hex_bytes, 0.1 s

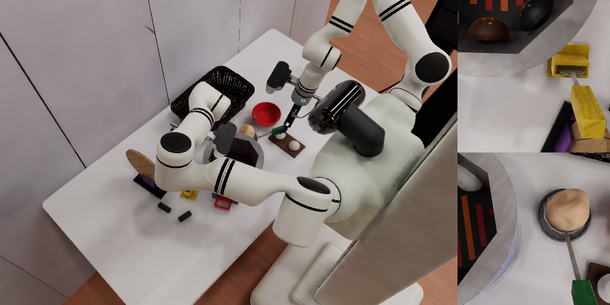R 186 1021 737, -16 98 8, 45 0 89, 39. L -160 998 598, -37 92 11, -28 0 -96, 35. Camera 1202, 0 85 53, 100 0 0

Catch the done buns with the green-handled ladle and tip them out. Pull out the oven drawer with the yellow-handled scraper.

8448008898008008005C187580182A8077EF7ED6CD
